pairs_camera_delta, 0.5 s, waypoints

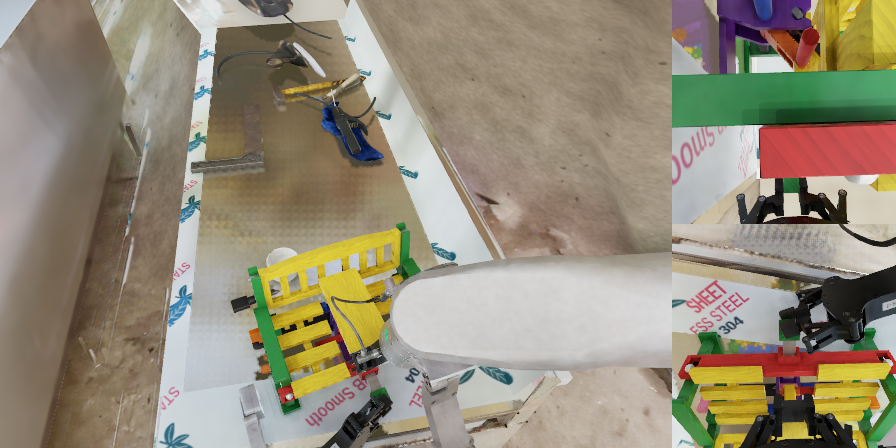R 56 181 577, -12 41 90, -93 27 -25, 20. L 66 265 616, 75 -48 45, 0 -69 -73, 14. Camera 694, 0 -68 -73

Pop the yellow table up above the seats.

R: position x=+0 y=+0 z=+0 rotation rx=+0.2 ry=-0.1 rz=+0.2 grip=-20 | L: position x=-8 y=-13 z=+12 rotation rx=+0.9 ry=+0.2 rz=+0.4 grip=-14
